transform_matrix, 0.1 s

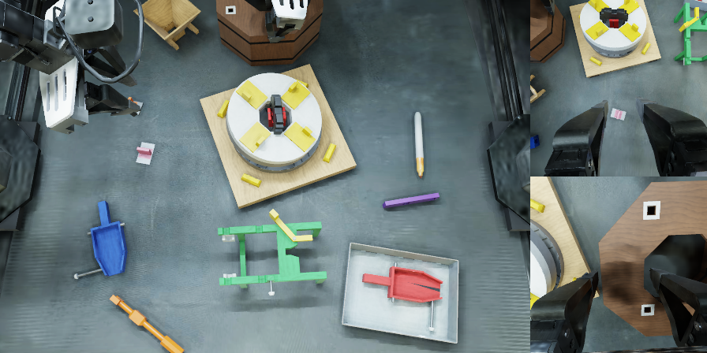R 244 -14 92, -2 27 -96, 100 6 0, 60. L 45 169 204, 9 -57 -82, -99 -15 0, 32. Camera -247 -8 722, 33 1 -94, 0 -100 0
right matrix: -0.058 0.998 -0.017 0.244 0.962 0.061 0.267 -0.014 0.268 -0.001 -0.963 0.092; gripper: 0.060
left matrix: 0.124 -0.988 0.086 0.045 -0.806 -0.151 -0.573 0.169 0.579 0.002 -0.815 0.204; gripper: 0.032

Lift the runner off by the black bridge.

right matrix: -0.066 0.998 -0.006 0.243 0.956 0.064 0.285 -0.009 0.284 0.013 -0.959 0.101; gripper: 0.062
left matrix: 0.130 -0.988 0.085 0.046 -0.809 -0.156 -0.566 0.168 0.573 0.005 -0.820 0.201
